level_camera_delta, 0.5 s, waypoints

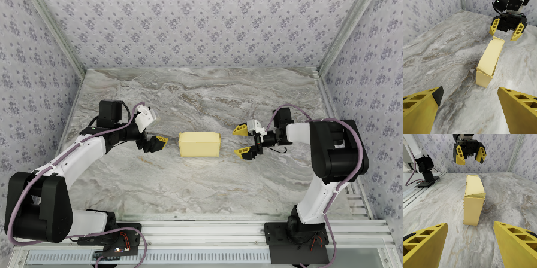R 121 768 413, -97 22 1, 1 0 100, 69. L -150 710 429, 76 54 37, 45 -1 -89, 84. Camera 855, -1 86 50, 100 1 0

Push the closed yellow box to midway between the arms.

done
